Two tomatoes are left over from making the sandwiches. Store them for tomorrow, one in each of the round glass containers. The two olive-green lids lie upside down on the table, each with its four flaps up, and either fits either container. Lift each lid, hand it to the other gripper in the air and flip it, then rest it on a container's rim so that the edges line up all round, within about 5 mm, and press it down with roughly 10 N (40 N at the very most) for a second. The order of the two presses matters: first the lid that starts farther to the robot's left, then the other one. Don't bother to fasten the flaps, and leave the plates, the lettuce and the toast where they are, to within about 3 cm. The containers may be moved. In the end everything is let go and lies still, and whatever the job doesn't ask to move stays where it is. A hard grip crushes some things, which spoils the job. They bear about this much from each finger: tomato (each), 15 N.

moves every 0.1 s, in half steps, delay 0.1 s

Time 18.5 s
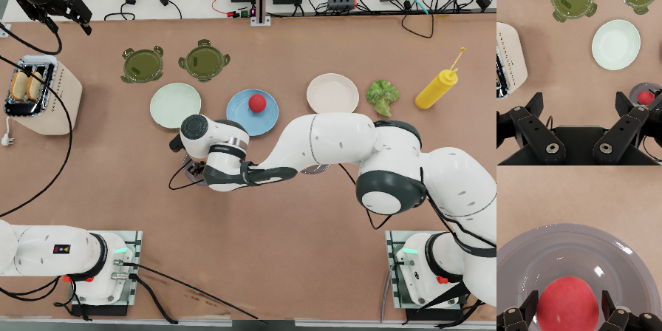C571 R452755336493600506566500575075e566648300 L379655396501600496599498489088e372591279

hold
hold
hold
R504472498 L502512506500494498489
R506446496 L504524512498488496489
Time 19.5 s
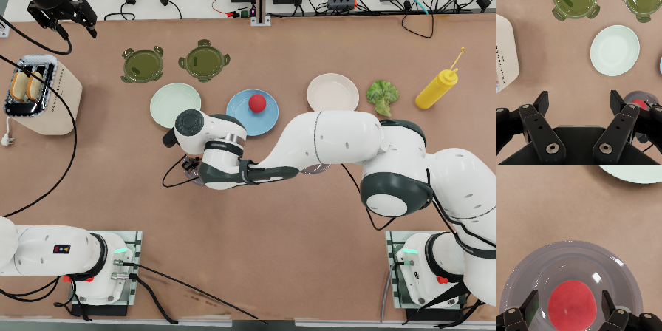C571 R449743338490599510565499576075e566644298 L380663399505600493600495501077e371592284

R548416486492510494512 L512560534498466484500
R564434507492520494500 L512564536498464484500
R576452527492530496500 L512566536496462484500
R576468533492532496500 L512558532496464486500
R584478545492538496500 L512562534496464484500
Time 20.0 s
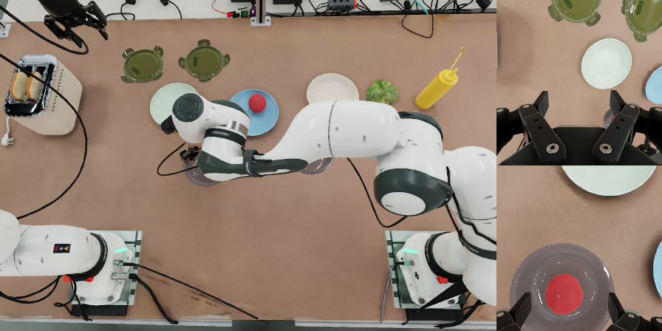C571 R454729344491599512574498568088e570636298 L382677406515599493596487524077e371595292

R585480549492540498500 L514566538496462484500
R578482541492538498500 L512558534498464486500
R578480543494538498500 L510562534496464486500
R578478545494540498500 L512564536496462484500
R572480537494536500500 L512558532496464486500
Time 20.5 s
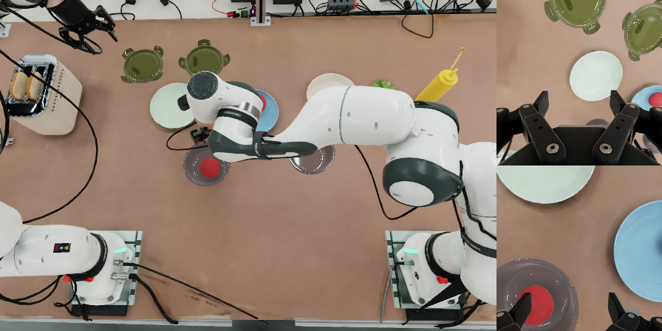C571 R463728356494599513586498551088e574632301 L383688412523597494589482542077e370598298

R574480541494538500500 L510562536496462486500
R576480545494540500500 L512566538496462484500
R570482539494538500500 L512558534496464486500
R572482543494540500500 L510562534496464486500
R574482545494542500500 L510564536496462484500
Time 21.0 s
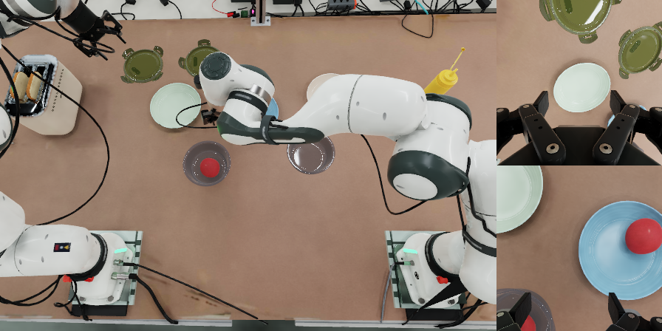C571 R472726368497599515595499530088e577630303 L385700418531595497576477561077e369602305

R570482537492538500500 L510556534496464486500
R572480541492538500500 L510564536496462486500
R574478543492540500500 L512568538496460486500
R568478539492538500500 L512562534496464486500
R566482541492538500500 L516570534496466486500
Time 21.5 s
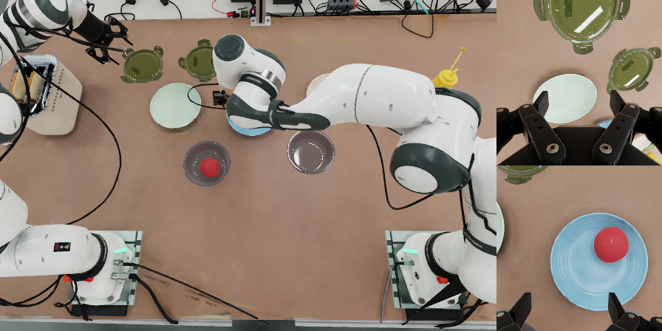C571 R482725381499599516600499508088e580629306 L387712424539592502559473576077e369607311

R564486543492540500500 L520576534496468486500
R562490541492538500500 L522574534496470488500
R558512543492536500500 L530578532498474490500
R552532541492534502500 L536578532498476490500
R538538530492528502500 L534562528498482492500
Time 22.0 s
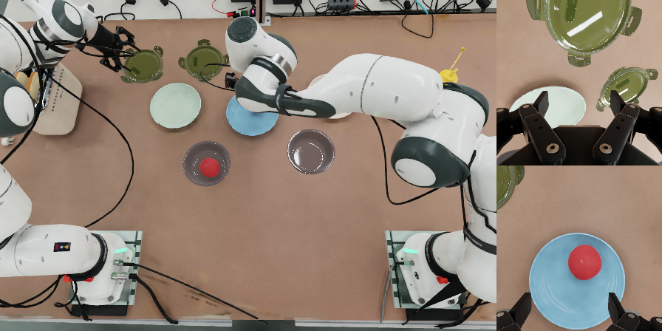C571 R493724393504599517599499484088e582630308 L390728429544590507542472586077e369613319

R524550518492520502500 L534556524500486494500
R510552510494514504500 L534546524500490494500
R504550506494512504500 L532538524502492496500
R502544504494510504500 L530532524502492496500
R504532502494508504500 L526524524502494496500
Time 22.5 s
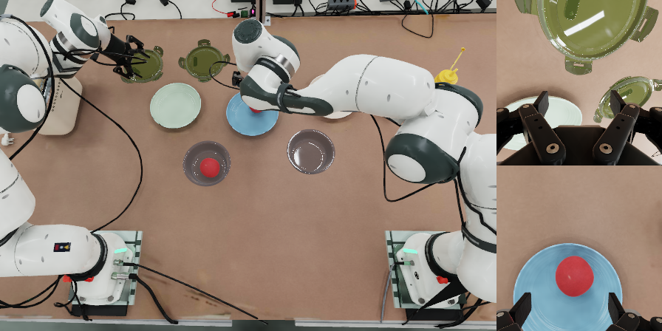C571 R497732397506599516597498477088e582634311 L394738430545589508538473588077e369618323

R502524502494506504500 L522518522502494496500
R502520500494506506500 L520514520502494496500
R500520498494506506500 L520514520
R502522498494506504500 L520514518
R502524498494506504500 L520514518
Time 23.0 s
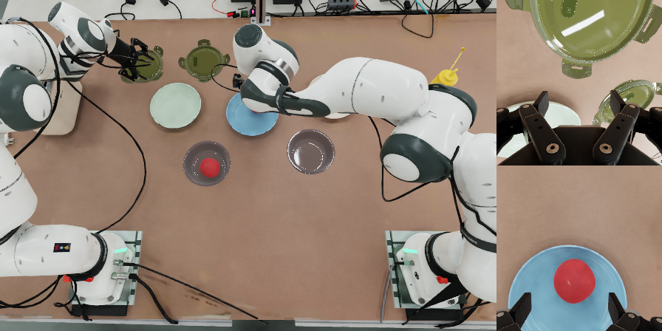C571 R497737397505599515597498476088e581636312 L396742431545589509537472589077e370620325

R502524498494506504500 L520514518
R502518498496504504500 L518510518
R502512498496504504500 L516504518
R502506496496504504500 L512500518
R504502496494506504500 L512498516
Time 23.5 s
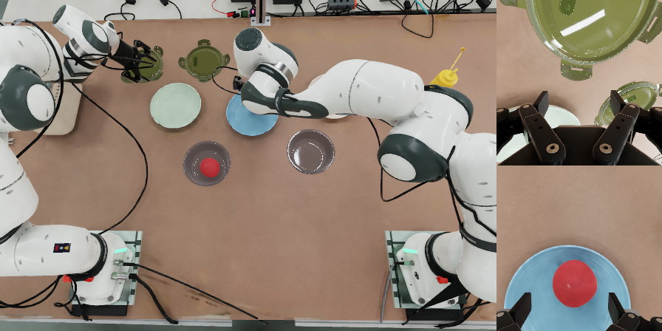C571 R497740398505599515597499476088e581638312 L397745432545589509537472589077e370622326

R504502496494506504500 L510496516
R504502496494506504500 L510498514
R504502496496504502500 L510498512
R504500496 L506500508
R502500496 L504502506
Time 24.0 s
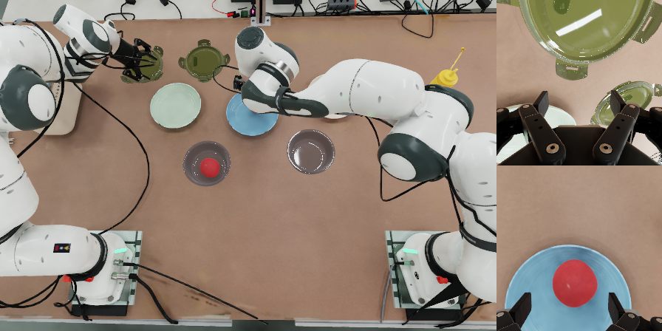C571 R497740398504599514597500474088e581638313 L398745433546588510535471589077e370622326

R502500496
R502500496
R502500496
R504500496
R504500496
R504500496
R504500496
R502500498
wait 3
R502520502 L500502498498504508500
R504542506 L500504498498508514500
R504564510 L500510498498514526500
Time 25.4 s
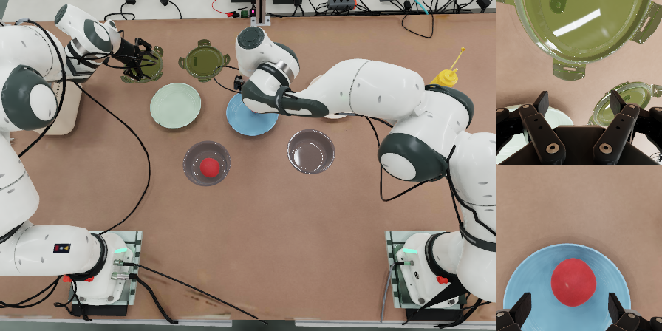C571 R497741397505599513597499474088e581638313 L399745434546588510535471589077e371623327

R502580516 L498514498496520536500
R498580520 L496518500496522544500
R496576522 L494522502496524548500
R492550522 L492526500494526548500
R488526522 L490526500494526548500
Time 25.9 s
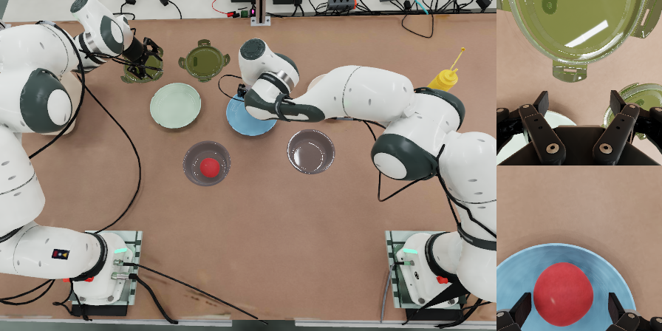C571 R500754397506599512596497474088e580643314 L401746434528596506549480585077e379624327

R486508520 L486528500494524546500
R486500520 L482530502494522544500
R486500518 L480534502494516534500
R488502516 L478536502496512526500
R490504514 L474534504496508518500
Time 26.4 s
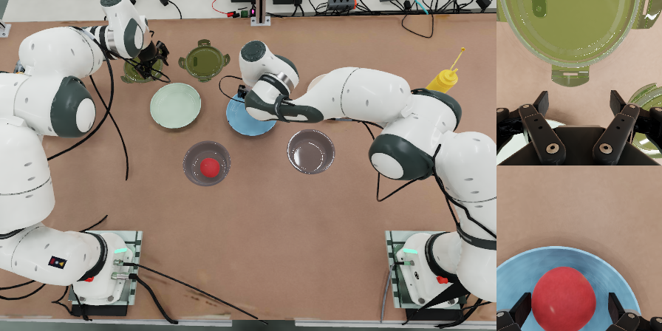C571 R499755398505599512596498473088e579645315 L403751434507600502562494578077e388628328

R492506510 L472526502496506514500
R496506508 L472520504496504512500
R498504504 L474518504498504512500
L476518502498504510500
L478520500498504510500
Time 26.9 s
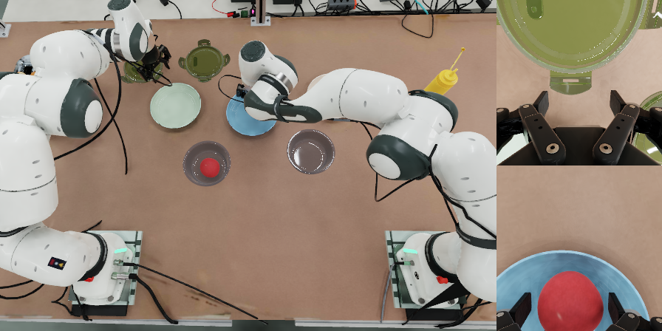C571 R498756399504599513596500473088e579647316 L402756434504600500564497577077e389631330

R502496500 L478520502498504510500
R502496500500498500475 L480514504500504510500
R504498500500498500475 L480508506500504510500
R504498500500498500477 L480504506500504510500
R504498498500498500493 L480502506500504510500
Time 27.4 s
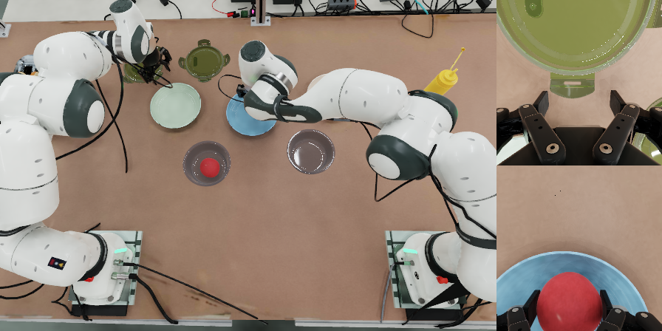C571 R498756400504599513596500473067e579647316 L402758433504600500564498577077e389633330

R504500498 L480502504500504510500
R504500498 L480502504500504510500
R504500496 L484502502500502508500
R504500496 L490502500
R504500496 L494502498
